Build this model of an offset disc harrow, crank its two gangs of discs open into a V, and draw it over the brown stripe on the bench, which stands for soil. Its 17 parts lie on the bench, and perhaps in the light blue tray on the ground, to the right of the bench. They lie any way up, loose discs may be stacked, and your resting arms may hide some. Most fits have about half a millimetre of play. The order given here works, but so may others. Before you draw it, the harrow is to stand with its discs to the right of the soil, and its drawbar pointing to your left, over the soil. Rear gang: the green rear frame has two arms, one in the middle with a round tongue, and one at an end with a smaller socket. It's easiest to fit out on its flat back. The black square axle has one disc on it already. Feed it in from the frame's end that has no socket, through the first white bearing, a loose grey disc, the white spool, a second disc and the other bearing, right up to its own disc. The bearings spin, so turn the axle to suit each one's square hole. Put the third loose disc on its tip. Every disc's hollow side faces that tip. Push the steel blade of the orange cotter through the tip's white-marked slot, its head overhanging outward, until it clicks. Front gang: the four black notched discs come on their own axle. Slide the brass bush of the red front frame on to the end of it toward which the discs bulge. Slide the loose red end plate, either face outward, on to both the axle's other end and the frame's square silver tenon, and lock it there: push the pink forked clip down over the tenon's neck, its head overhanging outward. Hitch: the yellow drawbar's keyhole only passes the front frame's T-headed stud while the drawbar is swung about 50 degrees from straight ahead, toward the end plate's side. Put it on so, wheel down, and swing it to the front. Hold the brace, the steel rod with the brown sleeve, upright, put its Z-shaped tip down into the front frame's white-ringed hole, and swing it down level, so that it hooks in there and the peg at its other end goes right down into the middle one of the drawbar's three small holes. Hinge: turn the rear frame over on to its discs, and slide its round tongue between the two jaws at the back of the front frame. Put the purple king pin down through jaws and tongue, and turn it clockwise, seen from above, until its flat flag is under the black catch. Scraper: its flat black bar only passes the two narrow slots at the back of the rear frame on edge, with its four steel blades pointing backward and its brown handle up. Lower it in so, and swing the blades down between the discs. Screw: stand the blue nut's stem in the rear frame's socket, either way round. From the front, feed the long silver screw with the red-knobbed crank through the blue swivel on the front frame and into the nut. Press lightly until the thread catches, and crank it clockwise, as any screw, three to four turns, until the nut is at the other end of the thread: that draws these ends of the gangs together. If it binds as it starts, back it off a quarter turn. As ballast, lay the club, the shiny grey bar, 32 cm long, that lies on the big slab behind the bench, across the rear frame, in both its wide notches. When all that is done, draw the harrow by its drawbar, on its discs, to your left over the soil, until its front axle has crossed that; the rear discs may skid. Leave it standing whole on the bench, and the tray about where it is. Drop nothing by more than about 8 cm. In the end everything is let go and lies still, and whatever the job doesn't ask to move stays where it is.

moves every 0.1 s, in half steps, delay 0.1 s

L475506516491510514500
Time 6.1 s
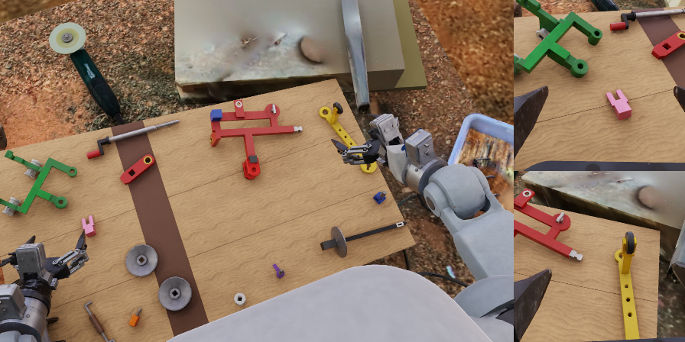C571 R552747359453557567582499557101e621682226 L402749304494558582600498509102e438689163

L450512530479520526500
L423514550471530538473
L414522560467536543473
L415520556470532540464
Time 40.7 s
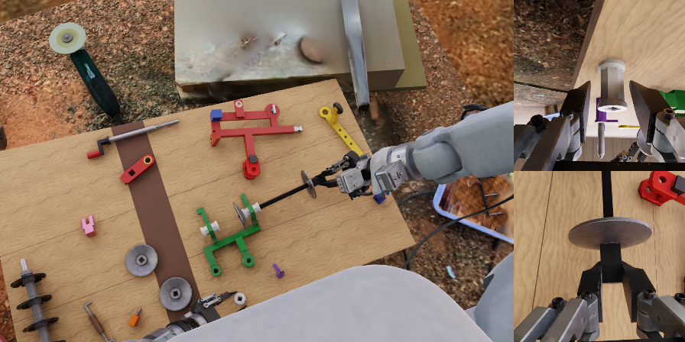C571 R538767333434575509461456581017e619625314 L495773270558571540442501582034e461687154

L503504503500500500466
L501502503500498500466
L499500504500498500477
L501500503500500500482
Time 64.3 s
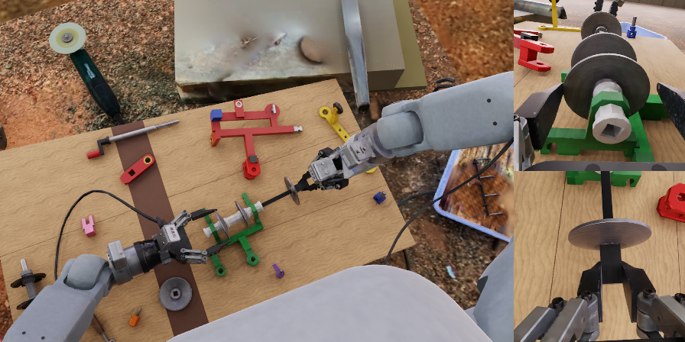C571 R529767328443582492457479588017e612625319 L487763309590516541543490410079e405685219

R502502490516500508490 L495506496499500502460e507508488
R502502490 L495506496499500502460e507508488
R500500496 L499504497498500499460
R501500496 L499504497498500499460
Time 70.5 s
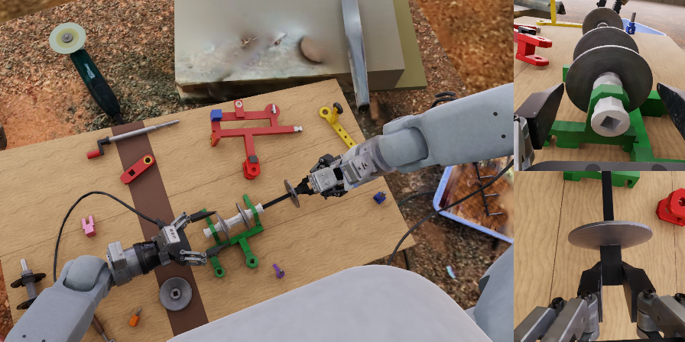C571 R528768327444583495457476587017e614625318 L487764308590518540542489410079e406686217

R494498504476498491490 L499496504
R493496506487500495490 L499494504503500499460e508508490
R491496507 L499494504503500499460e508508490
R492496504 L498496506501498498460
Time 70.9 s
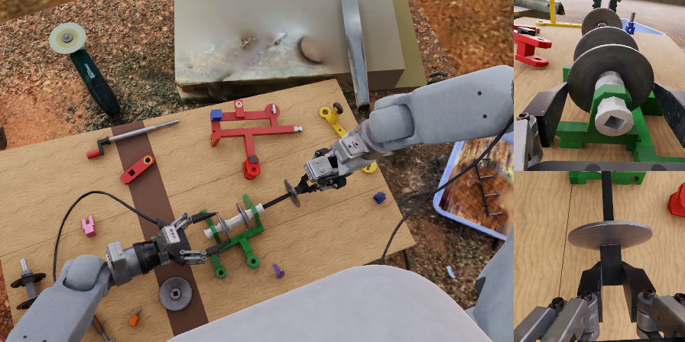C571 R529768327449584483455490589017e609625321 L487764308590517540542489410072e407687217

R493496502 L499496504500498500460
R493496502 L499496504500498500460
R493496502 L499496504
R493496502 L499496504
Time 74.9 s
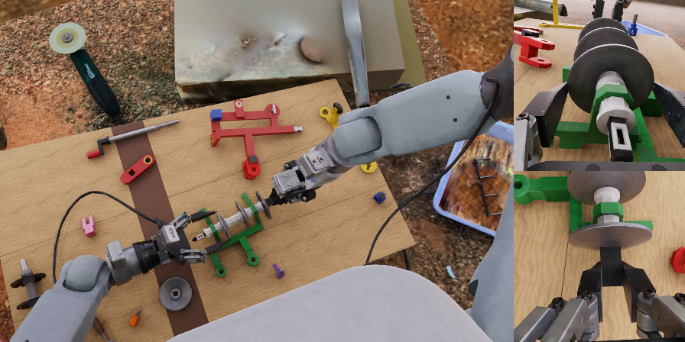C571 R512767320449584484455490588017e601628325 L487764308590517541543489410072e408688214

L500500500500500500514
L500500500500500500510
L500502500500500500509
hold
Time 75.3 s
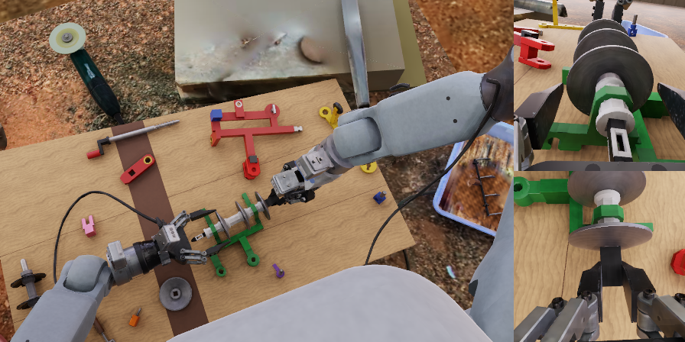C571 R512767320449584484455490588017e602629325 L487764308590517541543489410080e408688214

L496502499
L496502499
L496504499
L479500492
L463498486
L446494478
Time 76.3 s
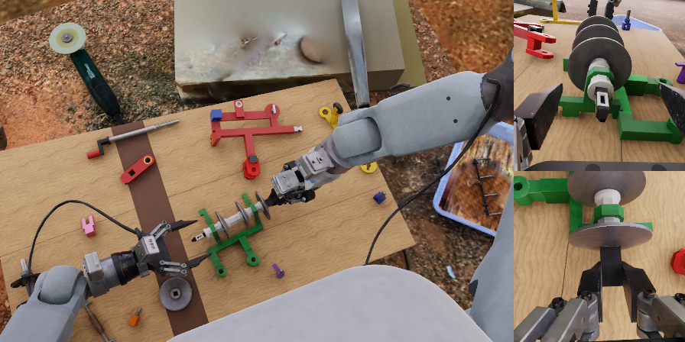C571 R512767320449584484455490588017e602629325 L473761298588524540543492410081e401680203

L432492398497504526500
L431498393494504528505
L435498405497502526505e464414431
L452514422499502521500e483446449
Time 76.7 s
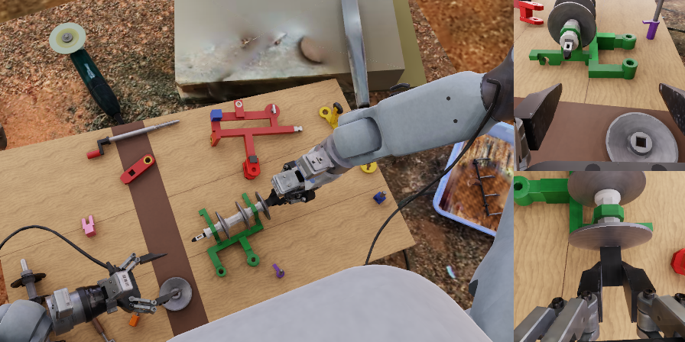C571 R512767320449584484455490588017e602629325 L458761278582542538542499409084e392665190

L462528441498502516500
L475532463498500510500
L480530480498500506500
L489520489
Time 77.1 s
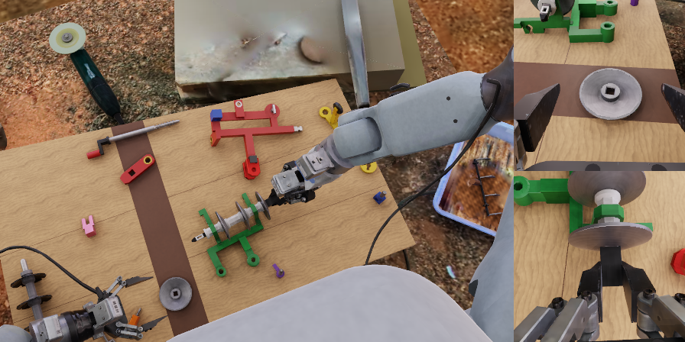C571 R512767320449584484455490588017e602629325 L454765270579548537541501409085e390660185

L494510493
L494504498
L494504498
L496504499
L496502499
L496502499
L496502499
L496502499
L496502499
L497502497
L496502499
hold
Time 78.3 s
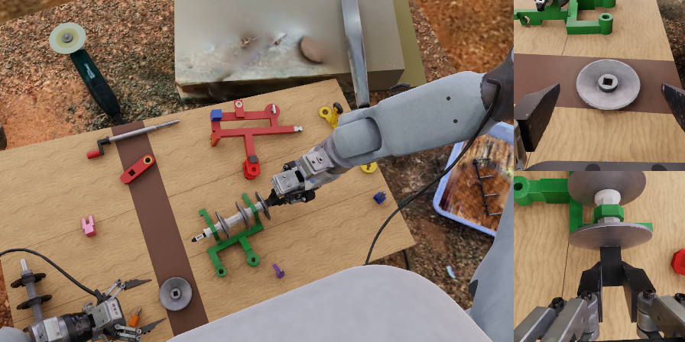C571 R512767320449584484455490588017e602629325 L453767269579549536541501409085e391661185

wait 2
L509518504
L519532507499502502500
L526532510
L515524510
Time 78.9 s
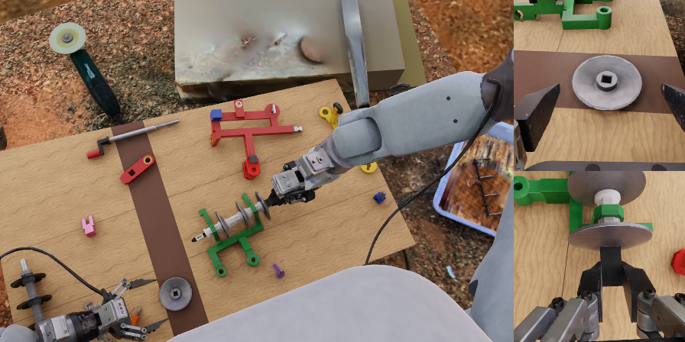C571 R512767320449584484455490588017e602629325 L456771270579550535540501408085e392664186

L514518509
L512514507
L514510507
L512510507
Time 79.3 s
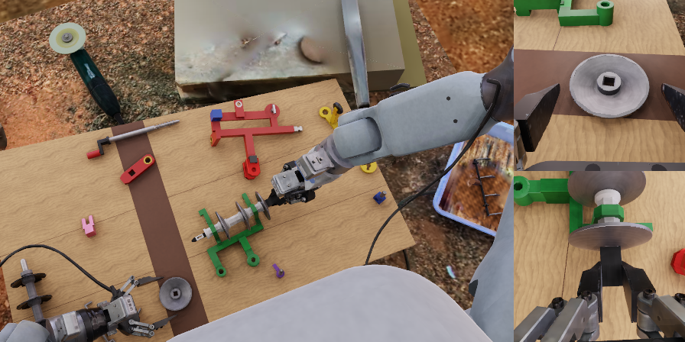C571 R512767320449584484455490588017e602629325 L458774272579550535540501409085e394668187

L512508507e515518495
L509506505e513516494
L507504505
L506506502
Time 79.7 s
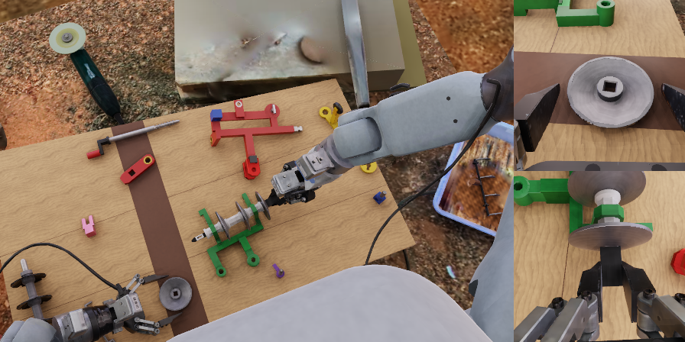C571 R512767320449584484455490588017e602629325 L460775273579550535540501409085e396670187

L504504501500500500460
L501502503500500500460
L499500502500500500460
L501500503502500501460
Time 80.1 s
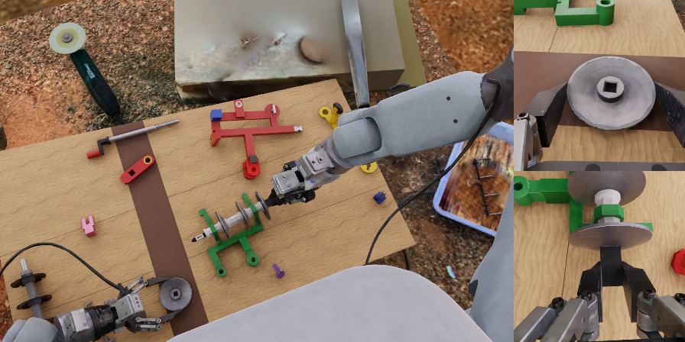C571 R512767320449584484455490588017e602629325 L461776273579550535540501408072e396670187

L502500501500500500460
L500500500500500500460
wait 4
L501478503502502501490
L501456503504504501490
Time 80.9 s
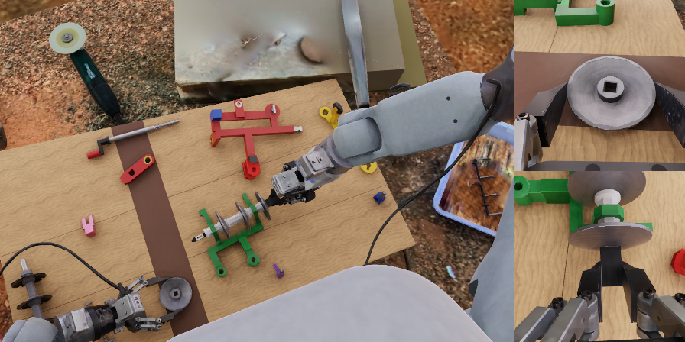C571 R512767320449584484455490588017e602629325 L461775273579550535540501408072e396670187

L503444510517516506490
L508446514526526510490
L508452520530530511490
L502460522530530511490
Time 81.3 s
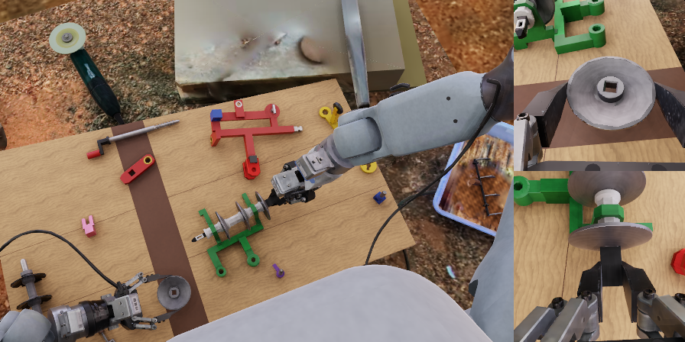C571 R512767320449584484455490588017e602629325 L461766273581551529523518404072e393666187

L503476520530532511490
L503486520530532511490e508520514
L505492521530530511490e512524513
L502494522530530511490
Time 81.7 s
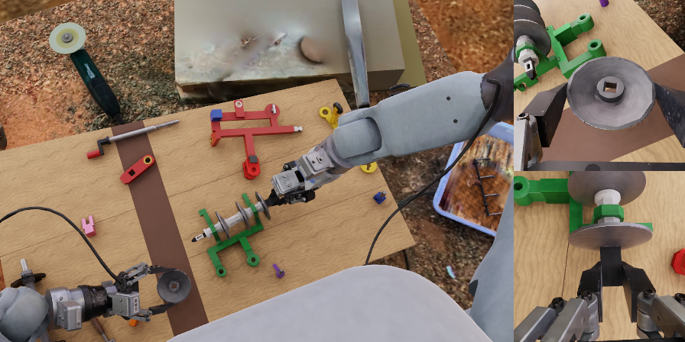C571 R512767320449584484455490588017e602629325 L462763275582552521501536407072e392666191

L503494520530530511490
L502494524531530509490
L503496510528534511490e423378648
L499500504531540514490e442384655
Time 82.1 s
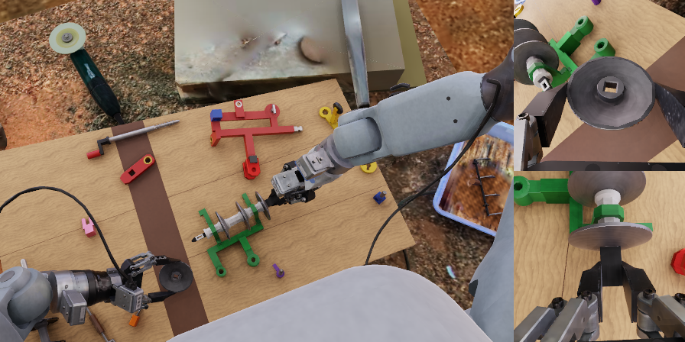C571 R512767320449584484455490588017e602629325 L465762281582555516480554419072e387660204

L485502501536544518490e463408623
L478502502537546520490e479438584
L488500508532538516490
L505496515528532511490
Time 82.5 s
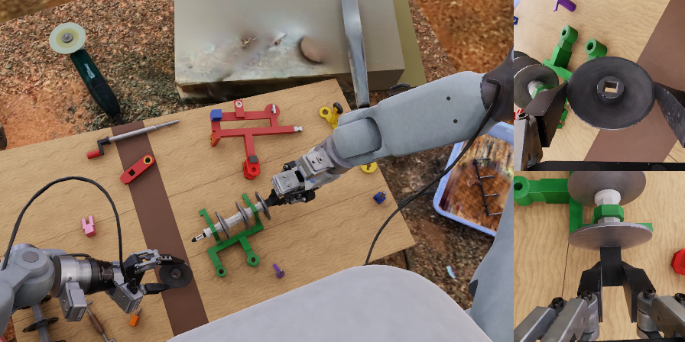C571 R512767320449584484455490588017e602629325 L461764282578562507452567444072e381648220

L510494514528532511490
L509492521531530509490
L511492521531530509490e498480533
L510492519528532511490e498474540
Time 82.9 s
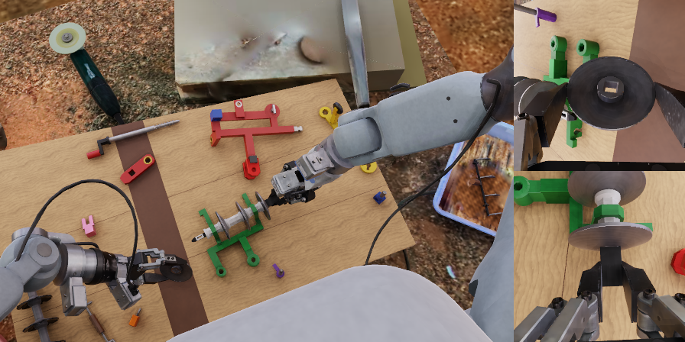C571 R512767320449584484455490588017e602629325 L462764284574567504436571471072e382647223

L508494514528534511490
L508496514528532511490
L510496512528530511490
L512492513528532511490e500474530
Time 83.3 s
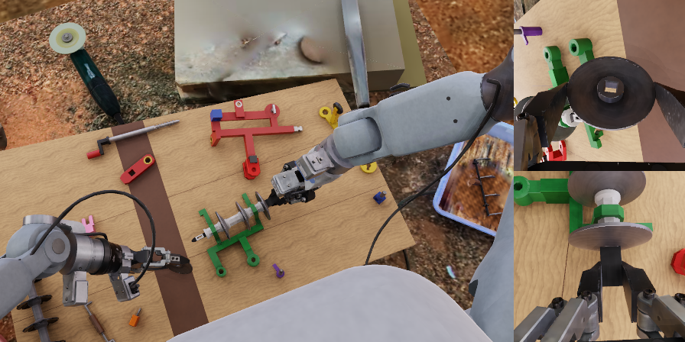C571 R512767320449584484455490588017e602629325 L462764288567574502426567502072e381644229

L513494511528532511490e500470534
L510494512528532511490
L509496510528532511490
L511496511528532511490
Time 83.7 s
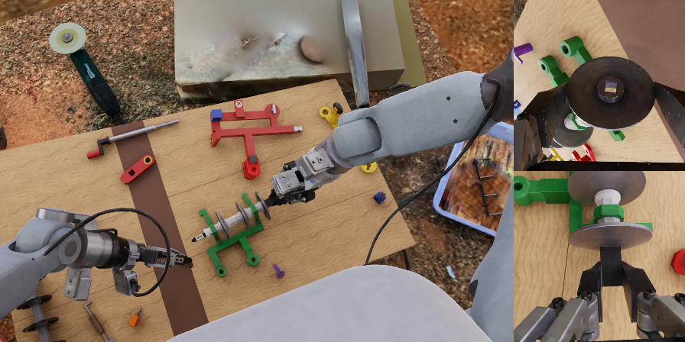C571 R512767320449584484455490588017e602629325 L462764290561579503424558529072e382640233

L511494511528532511490
L511494511528532511490
L511496511528534511490
L512496509528534511490
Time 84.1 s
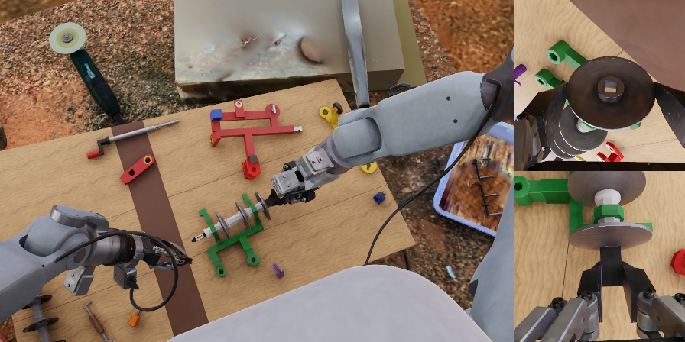C571 R512767320449584484455490588017e602629325 L462764294554584507431539561072e382638235

L512498509526532510490
L511502511526532510490
L509508510528530511490
L507512509526530510490
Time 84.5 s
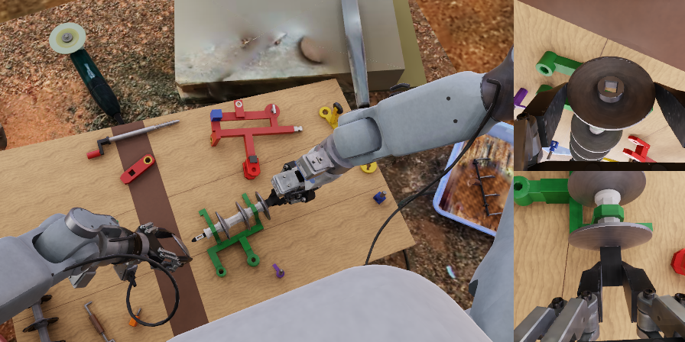C571 R512767320449584484455490588017e602629325 L463765297549586512443522580072e382637237

L510510502519524507490
L509506505515518506490
L506502502507508503490
L505500498
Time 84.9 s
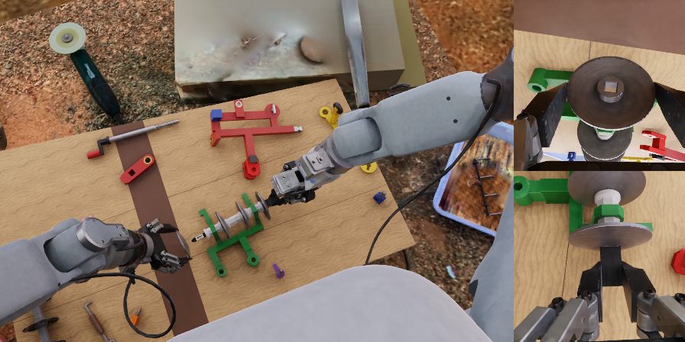C571 R512767320449584484455490588017e602629325 L464767299547587516456507589072e383637239

L503498497
L503498497
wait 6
L505500504502502501490
L512500507504502501490
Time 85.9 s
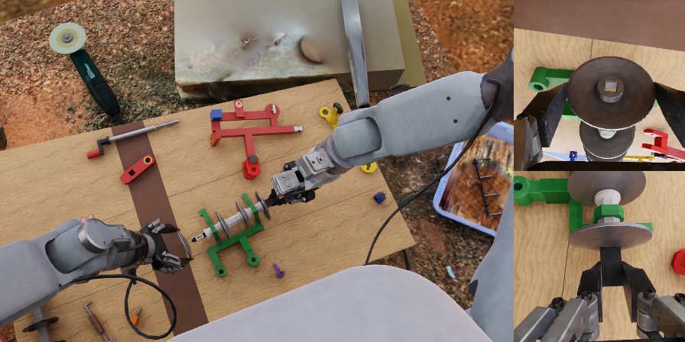C571 R512767320449584484455490588017e602629325 L464767299547587516456507589072e383637240

L516500508
L516500504
L515498506
L515498506
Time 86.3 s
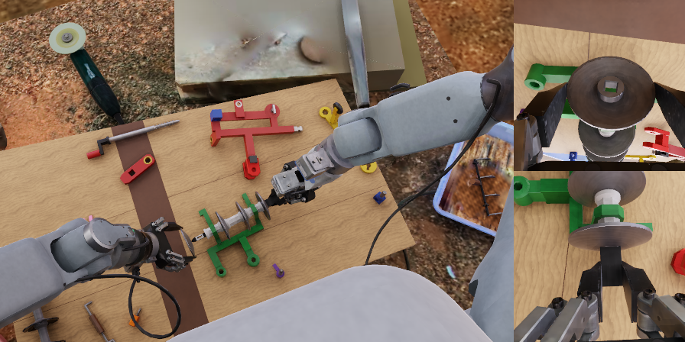C571 R512767320449584484455490588017e602629325 L466767300546587517456506590072e383637241

L517498506
L515500506
L511500504
L507500505
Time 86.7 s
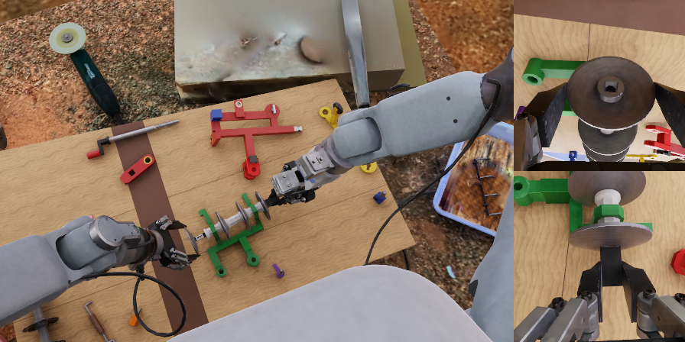C571 R512767320449584484455490588017e602629325 L468766300546587517456506590072e384638242

L505500504
L503500503
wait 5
R498500499 L507498503
R496500499 L514500507
L512500507
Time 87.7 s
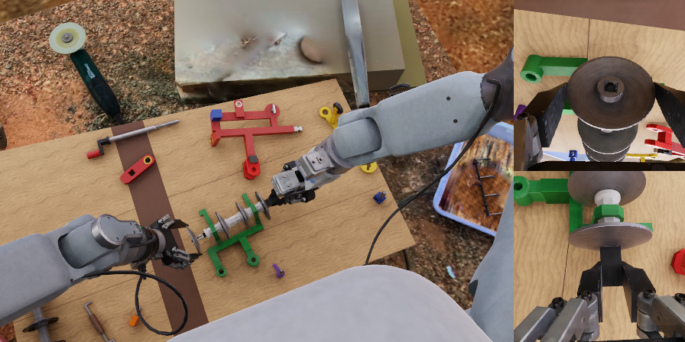C571 R512767319449584484455490588017e602629325 L470767301546587517457506590072e384638243

L509500505498500499490
L509500505
L511500506
L511500506498500499490
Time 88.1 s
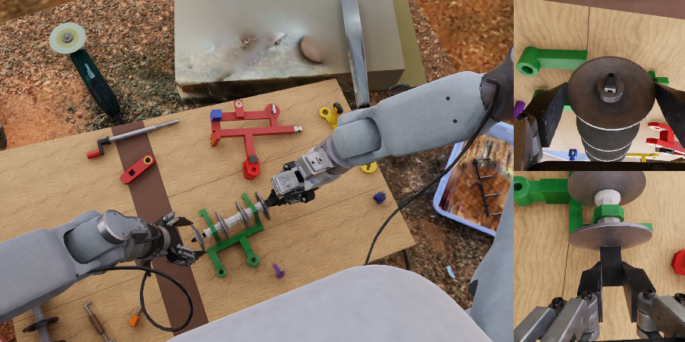C571 R512767319449584484455490588017e602629325 L472767302547587516457507590072e386639245

L512500507
L511500506
L506500502
hold
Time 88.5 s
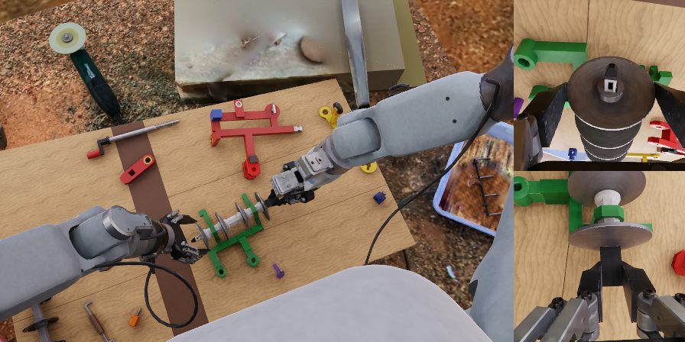C571 R511767319449584484455490588017e601629325 L474767303547587515457508590072e386640247

hold
hold
L502498501501500498514
L502498501501500498510
L502500501501500498509
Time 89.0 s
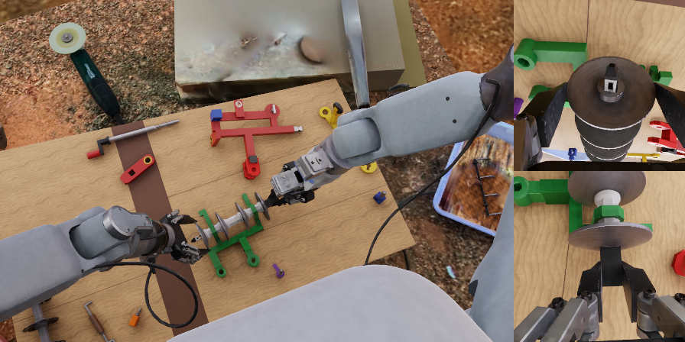C571 R511767319449584484455490588017e601629325 L474767303547587516457507590076e386640247

L497502497
L497502497
L496502499
L496502499
L487486495
L480470490
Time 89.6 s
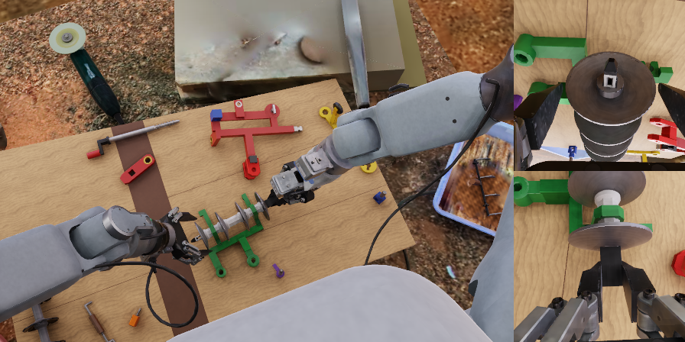C571 R511767319449584484454490588017e601629325 L474766303548586516457508590081e386640246

L471464487499498502500
L472466479
L457484450499484502500
L444500426501470503500
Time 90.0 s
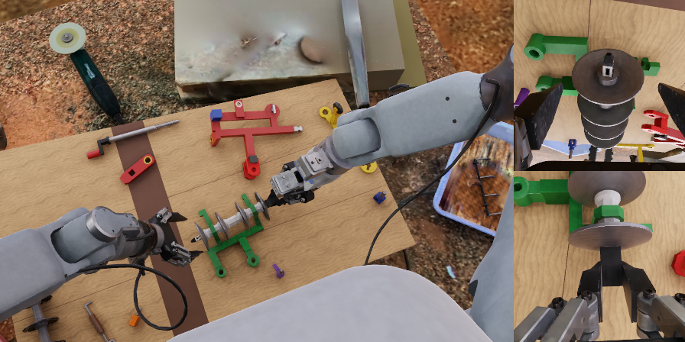C571 R511767319449584484454490588017e601629325 L467759301546586520452505587081e382635236

L437514393497464501493
L440514388497462501493
L435514388499458502487
L438512387500458500491e501482366
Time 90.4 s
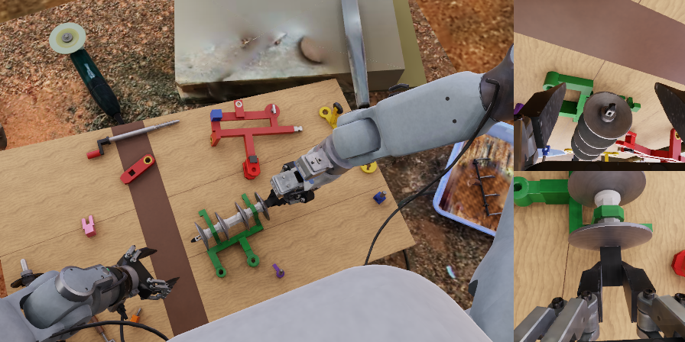C571 R511767319449584484454490588017e601629325 L452761282537587533429503570072e378632212

L440514392500462500487
L443512402499464502492
L454510417499470502491
L462510426499474502495
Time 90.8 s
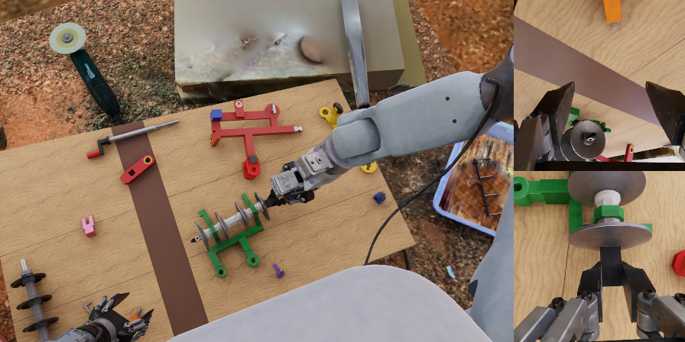C571 R511767319449584484454490588017e601629325 L441763266527587542414502551061e379628194

L467508441500480500500
L472508445498482499500
L482506468497490501500
L494506483
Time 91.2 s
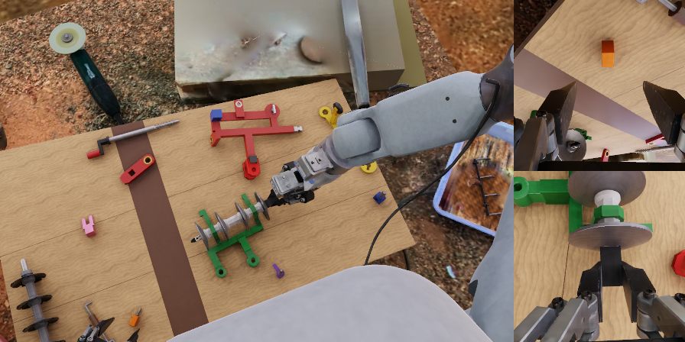C571 R511767319449584484454490588017e601629325 L434764255520587546408501539057e380624186

L498502493
L498502495
L500502496
L500502496
L498502495
L500502494
L500502494
L500502494
L500502494
L500502494
L500502496
hold
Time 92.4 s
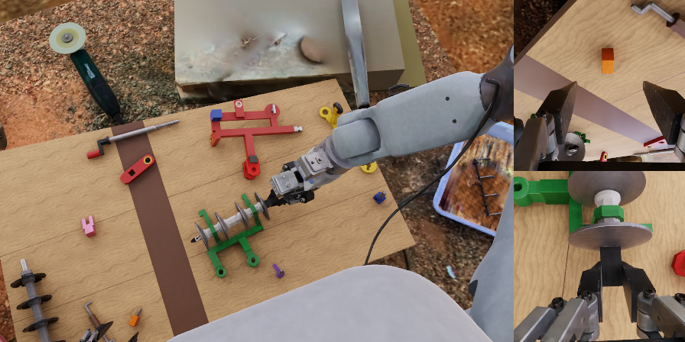C571 R511767319449584484454490588017e601629325 L434764255520587545408501538057e380624186

hold
hold
L500520504500498500477
L503536510500496500477
L506530507500498500484
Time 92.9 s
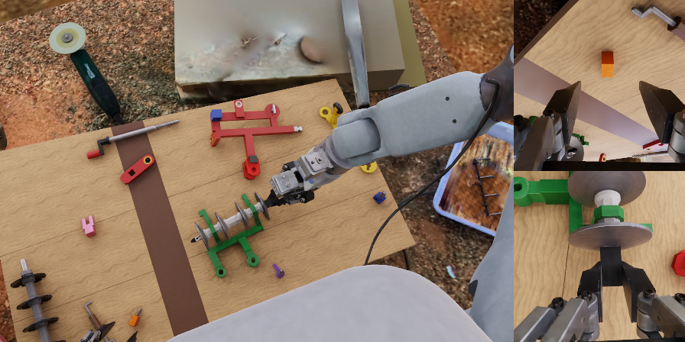C571 R511767319449584484454490588017e601629325 L435768256519587546407501537038e380627189

L502526505500498500489
L504526508500498500492
L504524508500498500494
L502516505
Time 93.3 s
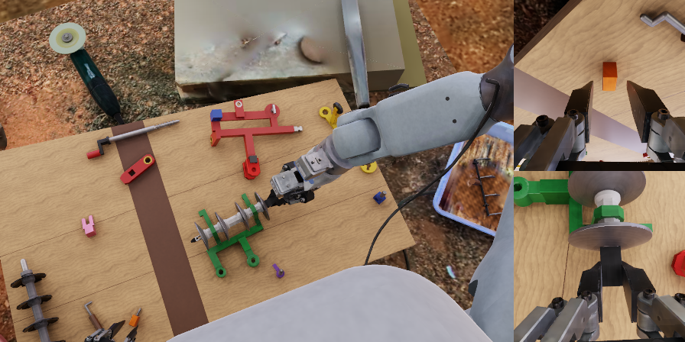C571 R511767319449584484454490588017e601629325 L435772257519587546407501536029e379631195

L502514507
L501512509
L502512511
L502512511
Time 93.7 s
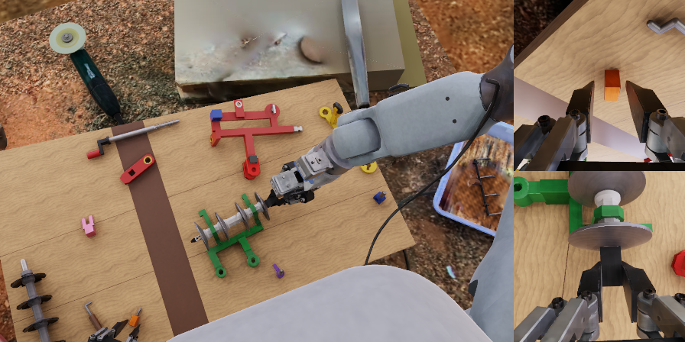C571 R511767319449584484454490588017e601629325 L436775258519587545407502536028e378634199

L501508509
L499506508
L501506509
L501502509502500501472
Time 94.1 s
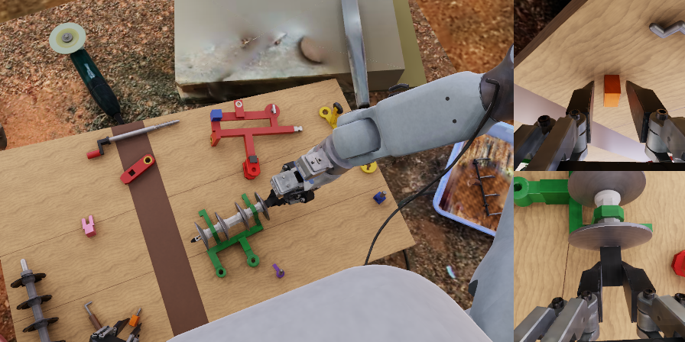C571 R511767319449584484454490588017e601629325 L436777259519587545407501536028e378635201

L500500506502500501472
L500500504500500500483
L500500504500500500488
L500498504500500500488
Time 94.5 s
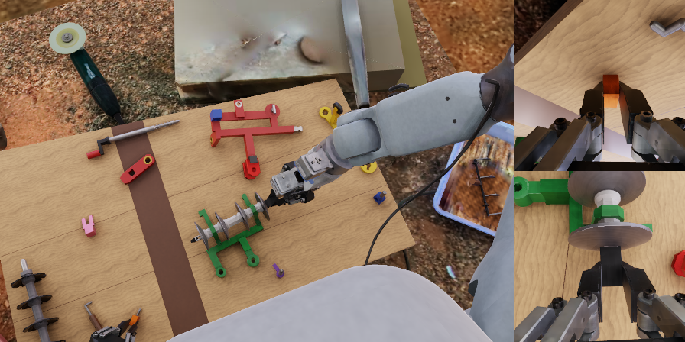C571 R511767319449584484454490588017e601629325 L436777259518587546407501536013e378635201

L500498504500500500488
L500498504
L500500504
L500500504
L500498504
L500498504
L500500504
L500500504
L500500504
L500498504
L500498504
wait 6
R500500500491500495490 L502478501501498498490
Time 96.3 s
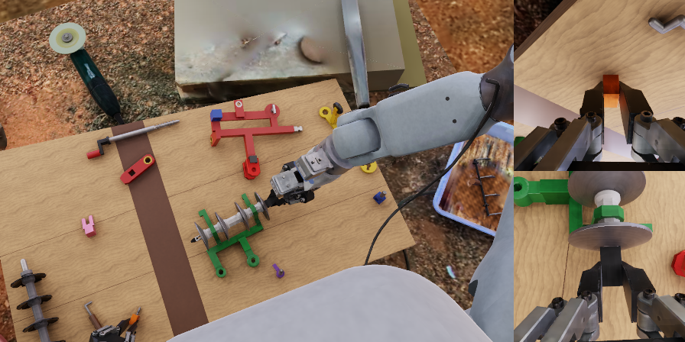C571 R511767319449584484454490588017e601629325 L436777259518587546407501536013e378634200

R501500498481498489490 L504456501
R498500506488498493490 L513438516489482485490
R498500512 L525428531476466472490
R502500505 L532434552475458465490
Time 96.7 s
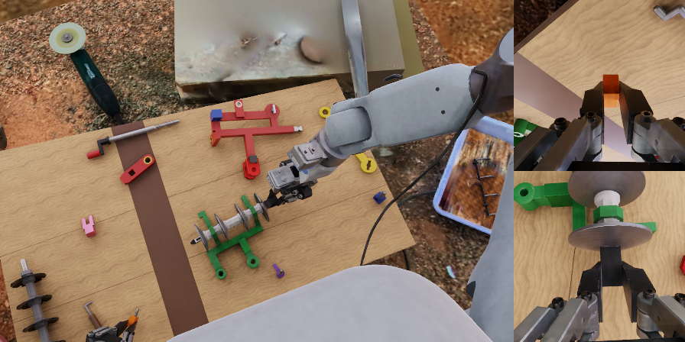C571 R511767319452585476454499589017e598629326 L438769259521589540404511526013e378630196

L535452554472454462490
L532470552467452462490
L529478554467452462490
L523486551469452463490
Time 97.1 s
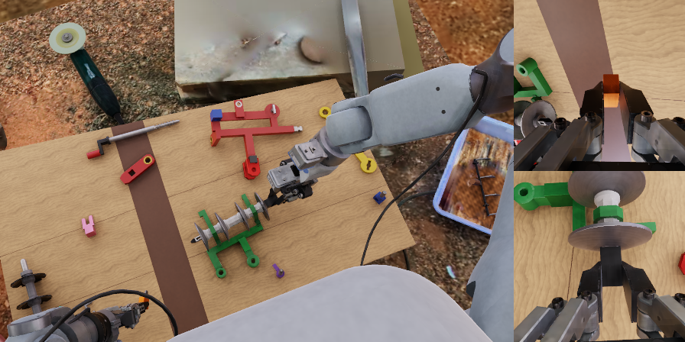C571 R511767319452585476454499589017e598629326 L447760269537589527412543480013e378629198

L520488548466452464490
L521488546465452463490
L520490550466452464490e500526528
L519492548466452464490e502530522
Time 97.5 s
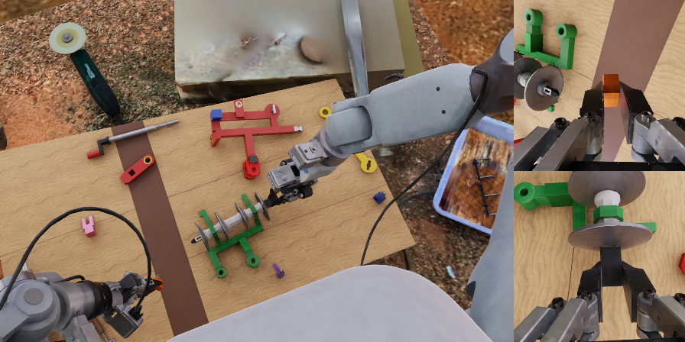C571 R511767319452585476454499589017e598629326 L455756278554581521441554440013e378633206

L521494542465450463490
L521494542465450463490
L521494540465452463490
L522494538463452463490
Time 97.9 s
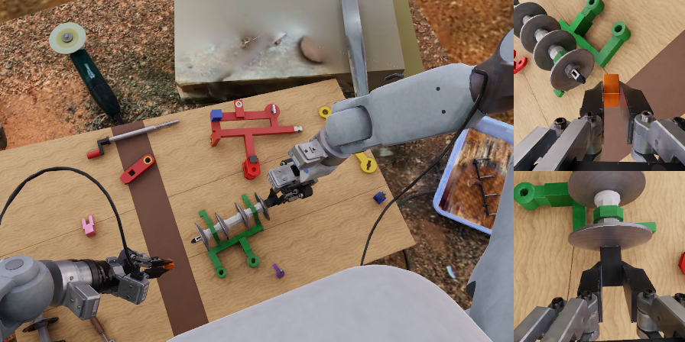C571 R511767319452585476454499589017e598629326 L461752287568569524485546412013e378638211

L524496539463452461490
L523500536465454463490
L522504532466456466490
L520512527470462472490e509536504
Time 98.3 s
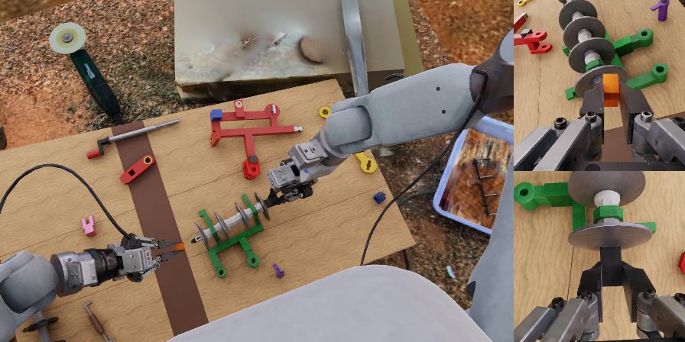C571 R511767319452585476454499589017e598629326 L468749296576555534527520406013e380643215

L518520520475468476490e511538504
L514520514484478481490
L507518509488484487490
L500512504493492495490
